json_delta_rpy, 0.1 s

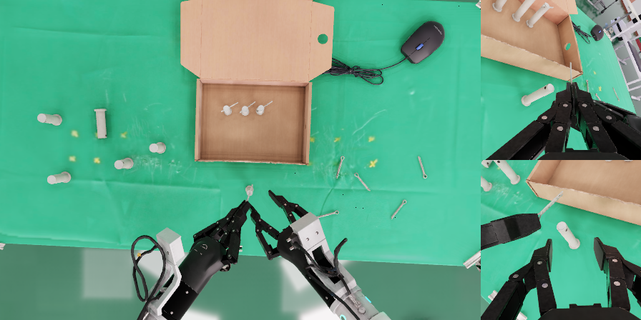R 335 -35 60, 57 55 -61, 47 -83 -30, 49. L 331 0 104, 73 -57 -38, -17 -68 71, 2. Camera 455 -1 871, -4 1 -100, 1 -100 -1

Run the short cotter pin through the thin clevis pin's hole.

{"right": {"position": {"x": 6.3, "y": 4.5, "z": -3.1}, "rotation": {"roll": -2.8, "pitch": -4.1, "yaw": 0.5}, "grip": 0.46}, "left": {"grip": 0.00}}
